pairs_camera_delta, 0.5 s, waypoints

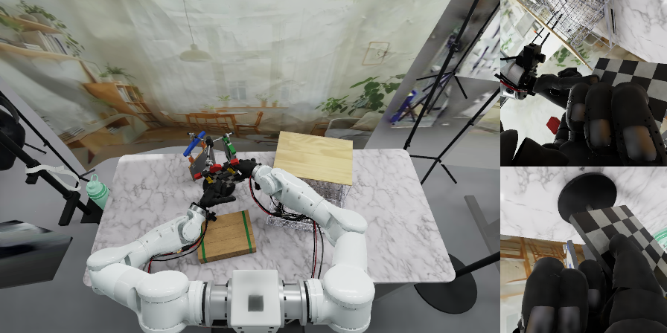R -70 42 1283, -77 48 42, 15 78 -61, 5, tips 11 -133 188, 20 -139 178, 11 -119 114, 15 -111 103, 21 -115 96. L -73 103 1213, 98 -3 20, -13 -84 52, 90, tips -76 97 199, -65 212 195, -11 118 119, -7 115 105, 2 117 92. Camera 1290, -3 -56 -83

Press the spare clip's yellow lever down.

R: position x=-1 y=+0 z=-1 rotation rx=+0.1 ry=+0.0 rz=+0.0 grip=-5 thumb thumb_x=-1 thumb_y=+0 thumb_z=+0 index index_x=+0 index_y=+0 index_z=+0 | L: position x=+1 y=+16 z=-13 rotation rx=-0.3 ry=-0.2 rz=+0.2 grip=+1 index index_x=+0 index_y=+0 index_z=+0 middle middle_x=+0 middle_y=+0 middle_z=+0 ring ring_x=+0 ring_y=+0 ring_z=+0 little little_x=+0 little_y=+0 little_z=+0
